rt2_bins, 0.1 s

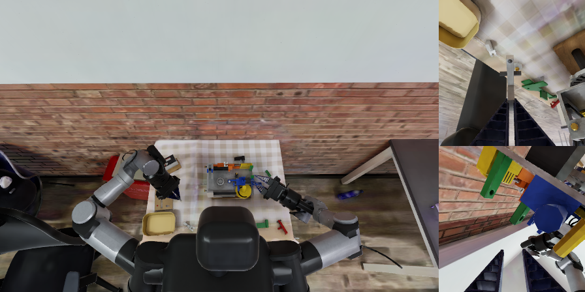R 369 -178 250, 54 84 7, -69 49 -53, 26. L 282 193 227, -27 -32 -91, 77 -64 0, 8. Camera 25 -4 1296, 45 0 -89, -1 -100 0

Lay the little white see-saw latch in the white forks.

0 128 128 128 128 128 128 189 137 116 140 128 128 137 255
